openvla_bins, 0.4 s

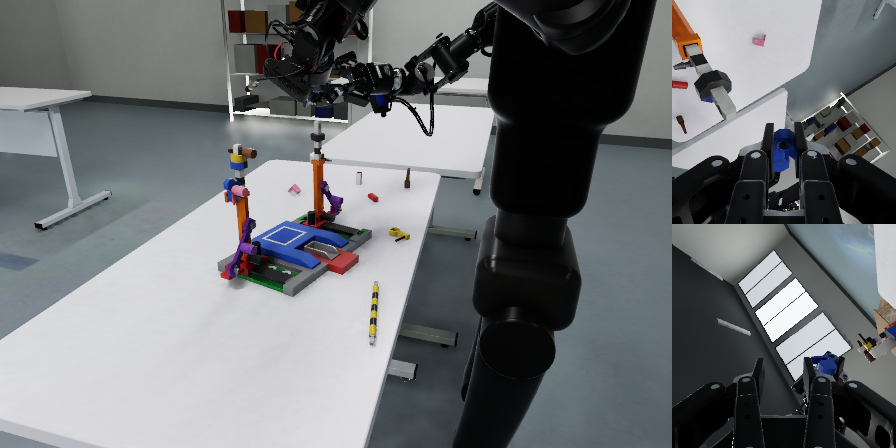R -19 -328 1109, -87 16 -47, 29 93 -22, 37. L -67 -261 1016, -17 23 96, -79 -61 0, 17. Camera 470, 0 -92 -40

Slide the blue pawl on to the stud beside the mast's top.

128 128 128 128 128 128 113 125 111 144 140 116 122 0
